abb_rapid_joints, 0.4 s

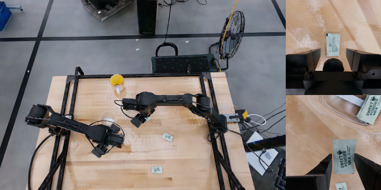R joints -7 127 109 -72 -1 34, 57 -38 78, -1 -1 -100, 75 -66 0, 33. L joints -14 101 63 -53 0 -160, -81 171 40, -1 1 -100, -82 57 1, 52. Camera -211 -28 996, 40 0 -91, -2 -100 -1
T_ROB_R: MoveAbsJ [-7.4,127.1,108.8,-72.4,-1.0,33.6], vmax, fine, tool0;
T_ROB_R: g_MoveTo 32.9;
T_ROB_L: MoveAbsJ [-13.8,101.2,63.1,-52.6,0.4,-159.8], vmax, fine, tool0;
T_ROB_L: g_MoveTo 51.7;

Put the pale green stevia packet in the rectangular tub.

T_ROB_R: MoveAbsJ [-18.0,136.6,124.2,-78.0,-1.0,44.4], vmax, fine, tool0;
T_ROB_R: g_MoveTo 28.2;
T_ROB_L: g_MoveTo 51.9;
